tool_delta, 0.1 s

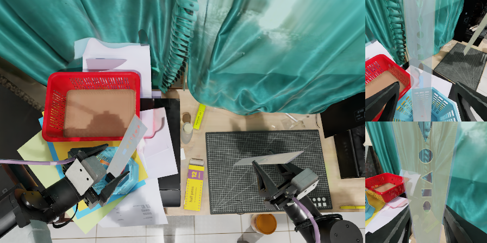R 207 554 64, -54 2 84, 84 -1 54, 39. L -123 566 62, 70 38 60, 65 1 -76, 70. Camera 768, 5 96 26, 100 -5 0

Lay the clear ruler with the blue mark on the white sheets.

R500500500500500500489 L503491530503500500499
